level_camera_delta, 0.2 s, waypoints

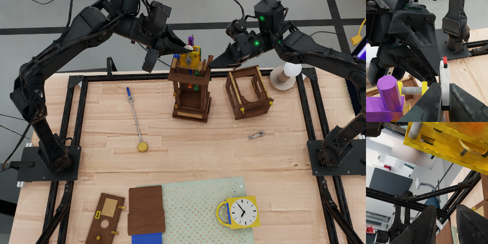R 60 670 475, -92 14 -36, -1 92 38, 13. L -20 612 485, 91 38 -19, -20 0 -98, 5. Camera 1009, -3 91 41, 100 4 0

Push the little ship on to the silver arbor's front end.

R500500500500500500499 L500500501500500500495
